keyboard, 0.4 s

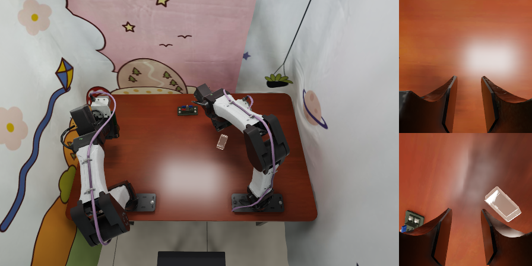R 79 878 501, 41 85 33, 34 19 -92, 40. L -361 822 448, 1 65 76, 100 -1 -1, 33. Camera 970, -2 89 46, 100 2 0

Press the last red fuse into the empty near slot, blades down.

R> d40 f5 s21 k2 e11 j10 z3 L> x1
